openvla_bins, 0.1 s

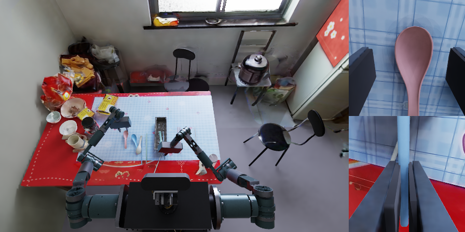R -68 274 1311, -35 54 77, 93 12 35, 4. L -399 110 1428, 2 54 84, 99 -10 4, 50. Camera 1320, -2 -54 -84

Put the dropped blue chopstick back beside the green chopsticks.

105 132 128 127 125 129 5 128 128 128 128 128 128 159
